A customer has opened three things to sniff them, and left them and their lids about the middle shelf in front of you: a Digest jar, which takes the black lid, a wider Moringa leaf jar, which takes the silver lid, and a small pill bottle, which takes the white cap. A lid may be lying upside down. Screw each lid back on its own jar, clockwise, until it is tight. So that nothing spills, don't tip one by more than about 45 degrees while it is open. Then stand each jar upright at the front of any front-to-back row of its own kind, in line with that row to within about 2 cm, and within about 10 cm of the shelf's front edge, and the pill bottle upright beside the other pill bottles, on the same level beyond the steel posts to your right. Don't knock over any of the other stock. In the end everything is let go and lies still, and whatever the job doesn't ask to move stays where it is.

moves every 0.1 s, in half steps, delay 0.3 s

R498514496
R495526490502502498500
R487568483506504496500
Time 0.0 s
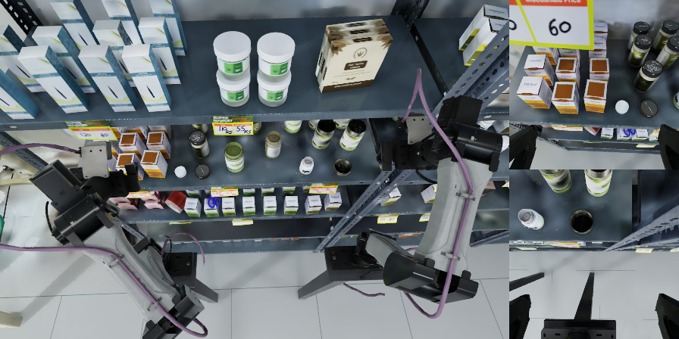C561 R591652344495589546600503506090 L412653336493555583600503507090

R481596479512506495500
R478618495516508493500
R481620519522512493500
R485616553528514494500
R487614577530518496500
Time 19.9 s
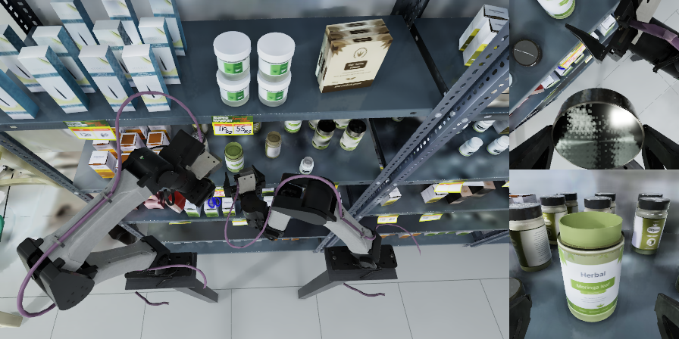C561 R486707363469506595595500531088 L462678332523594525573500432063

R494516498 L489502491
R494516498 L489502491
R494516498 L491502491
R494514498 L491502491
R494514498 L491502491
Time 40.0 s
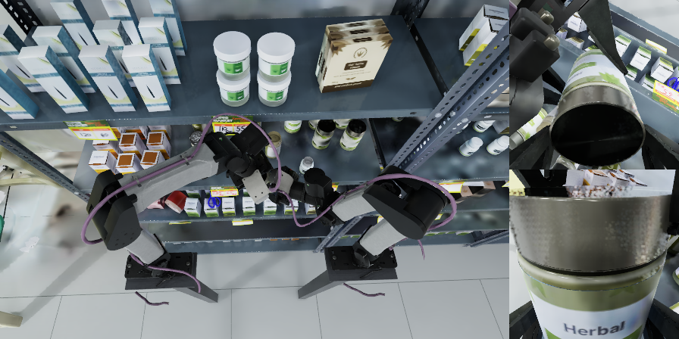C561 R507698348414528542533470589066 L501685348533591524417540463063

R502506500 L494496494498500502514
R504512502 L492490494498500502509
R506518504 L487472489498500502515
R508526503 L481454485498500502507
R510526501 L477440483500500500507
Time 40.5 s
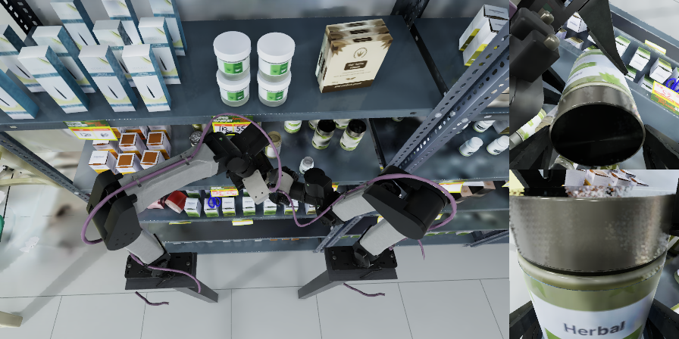C561 R506698348413528541533470590066 L501685348533591524417540462069

R508522499 L475436480
R518514499496508498490 L471446478500498500500
R530512502492516497490 L473458480498494498500
R565504514482544497490 L453484479493466488500
R595498526472570496490 L437502476488440475500
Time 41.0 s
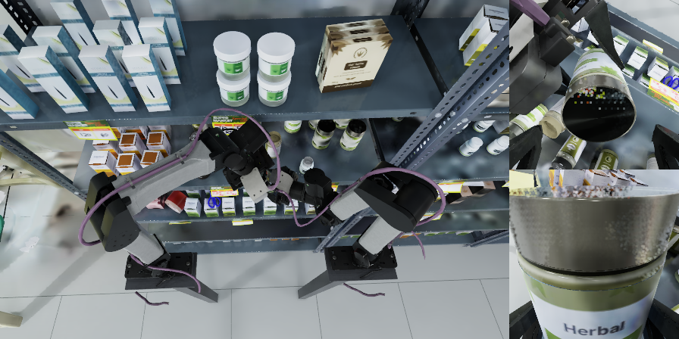C561 R506700349413527541533471590066 L500679347533592524416540462081

R622502536466594496490 L412524470481404459500
R638520541460606495490 L405532480477378444500
R654550542456616493490 L407528486476362430500
R666570541456620491490 L412518492475354422500
R672570539466624492490 L416502497475354414500
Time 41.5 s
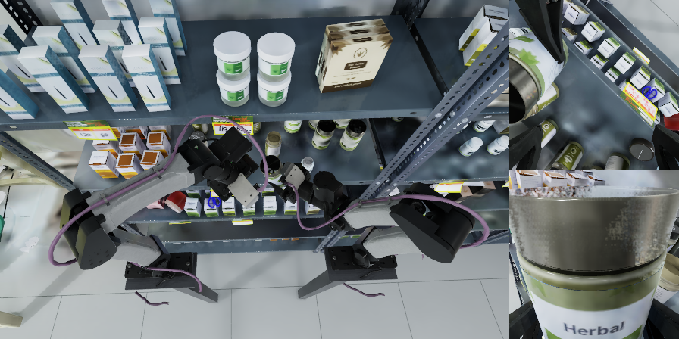C561 R517691353427525564560478577066 L488682341533590527435543437082

R672552541480626495490 L416492499474356410500
R670534541498626500490 L414484497472362406500
R668526539510624501490 L412480492470368404500
R670528535524622498490 L432480492475394418500
R672524533534620496490 L451486489476422434500
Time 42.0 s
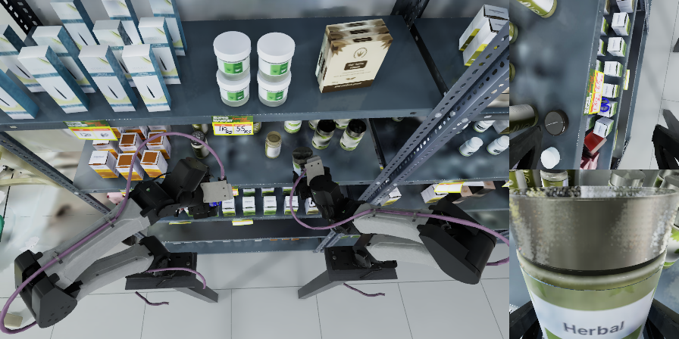C561 R542698360481540590596490525066 L466689335538579548527540412082

R662516532544608495490 L477496488481456459500
R650506534552598495490 L489506491483476477500
R625496544546572497490 L501506490491490487500
R605492553538550496490 L501504492495496492500
R583488555528528498490 L501504492496498494500
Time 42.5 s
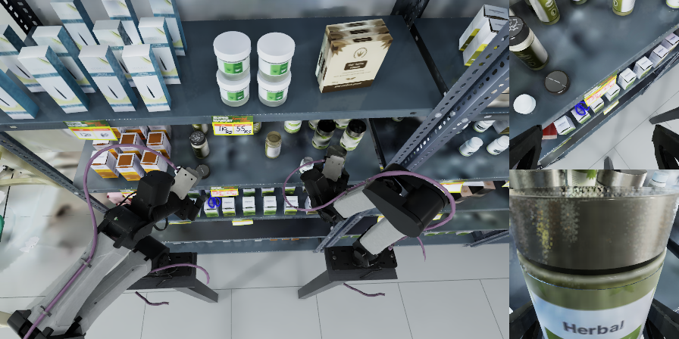C561 R570709368543532584590487458066 L455686334537568564581509443082

R567494552518516495490 L500502494
R543506541508504495490 L500502494
R528518530502500494490 L500502494
R517524515496498494490 L500502494
R512524505494498494490 L500500494
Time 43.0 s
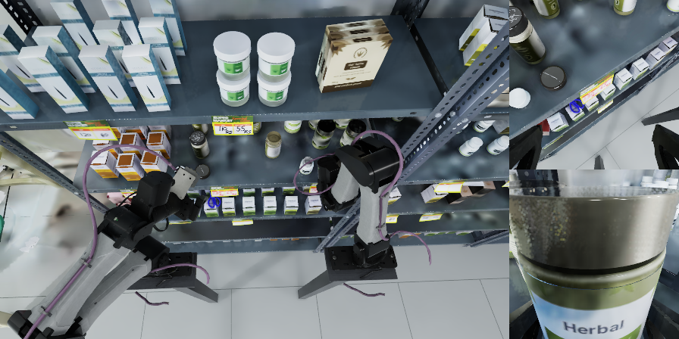C561 R589711379566517574575499434066 L455686333538568563583504445082

R510518497492500494490 L500500494
R508516495492502494490 L500500494
R508516493490502493490 L500500494
R511518491490504493490 L500500494
R511520489488504493490 L500500496
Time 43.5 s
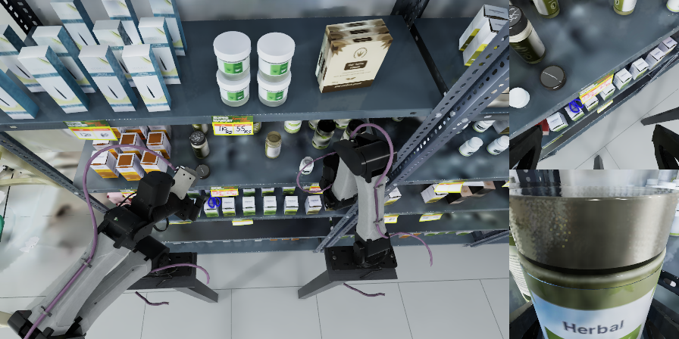C561 R590712383564515575576501435066 L455686333538568563584504445082

R511522489488504493490
R511522489488504493490
R511522487488504493490
R511522487488504493490
R511520487488504493490
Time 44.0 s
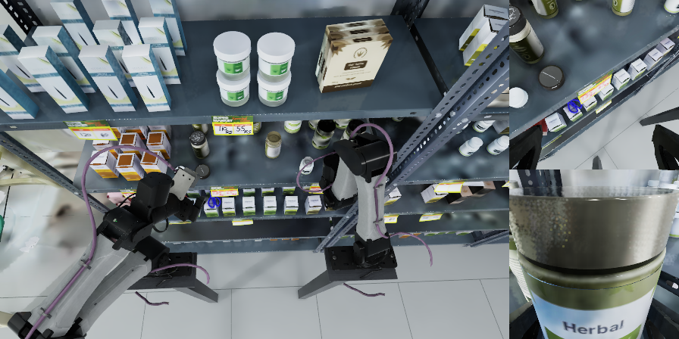C561 R590712384564514576576502435066 L455686333539568562583503445082

R511522487486504493490
R511522487486504493490
R513522487486504493490
R511522487486504493490
R511522487486504493490
R513522487486504493490
R511522487486504493490
R511522487486504493490
R513522487486504493490
R511522487486504493490
R511522487486504493490
R511522487486504493490
R513522487486504493490
R511522487486504493490
R511522487486504493490
R511522487486504493490
R511520487488504493490
R511522487488504493490
R513520485488504493490
R513516485490504495490
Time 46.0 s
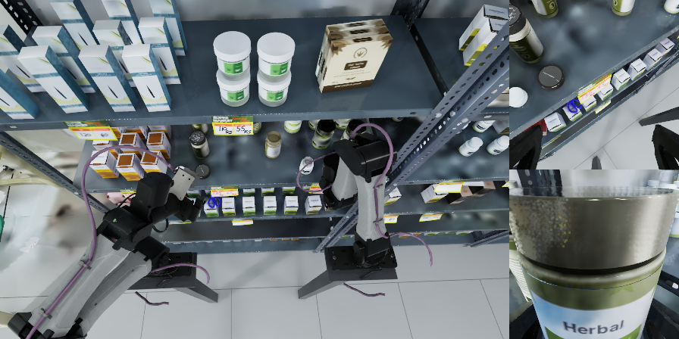C561 R590712383564514576576502435066 L455686333539568562583503445082

R515514483492504496490
R515516481492502496490
R515516481492502496490
R511514483494502496490
R509514487494502496490
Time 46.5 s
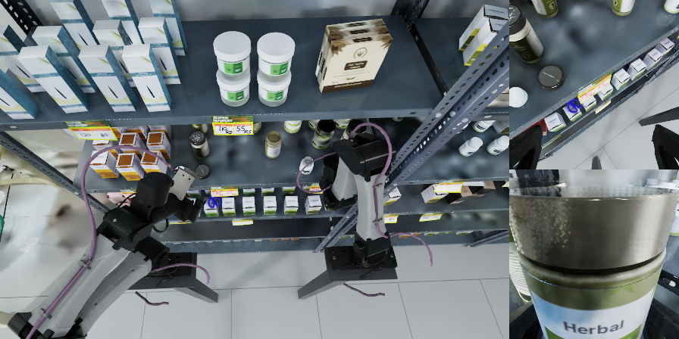C561 R591713383564515575576500435066 L455686333539568562583503445082

R507514486492502496518
R507514486492502497518
R507514486492502497513
R507514486492502496500
R507514486490502495500
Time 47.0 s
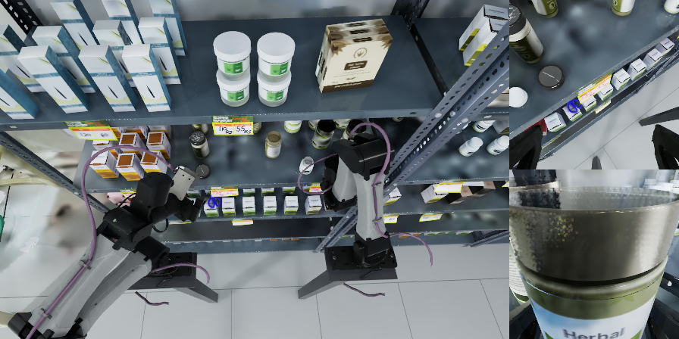C561 R592713382565514575576500434075 L455686333539568562583503445082

R507514486490502495500
R507516486490502495500
R507516486490502495500
R507516486490502495500
R507516486490502495500
R507516486490502495500
R507516486490502495500
R507512488492502497500
R504508492
R504506496
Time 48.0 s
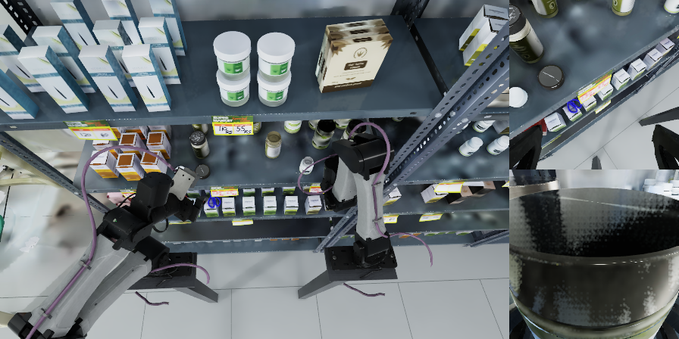C561 R592714382565514575576499434082 L455686333539568562583503445082

R502504498
R502504498
R502504498
R502504498
R502504498
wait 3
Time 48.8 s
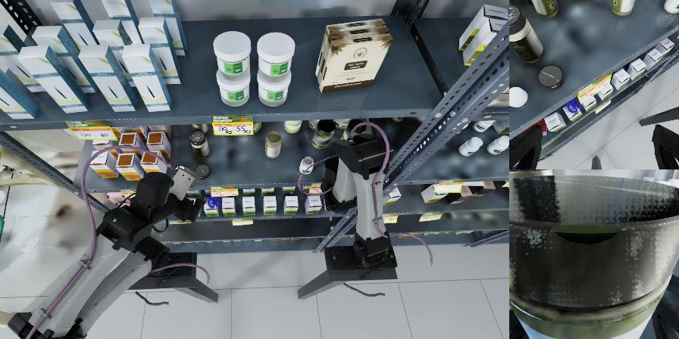C561 R592715381565516574575497434082 L455686333539568562583503445082

hold
hold
hold
hold
hold
